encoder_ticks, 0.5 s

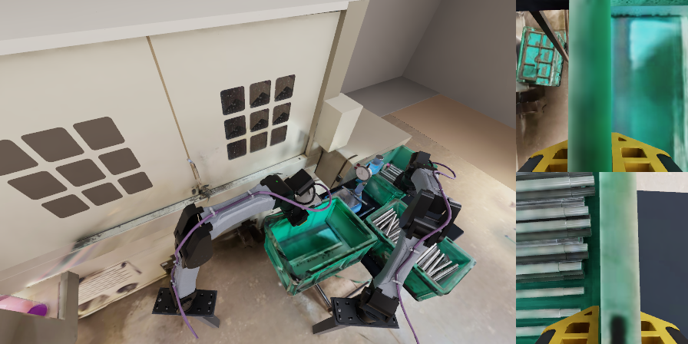R joints -27 131 113 -44 14 24, 473 -601 102, 30 -42 -86, -82 -58 0, 8. L joints -54 111 105 -58 9 6, 253 -83 192, 13 -44 -89, -89 -45 9, 8. Camera -123 56 858, 66 3 -75, 5 -100 1
1737,3535,3333,1547,2205,2320,8,1431,3311,3239,1388,2149,2113,8

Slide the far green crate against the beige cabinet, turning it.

1736,3505,3325,1516,2194,2308,36,1431,3311,3239,1388,2149,2113,0
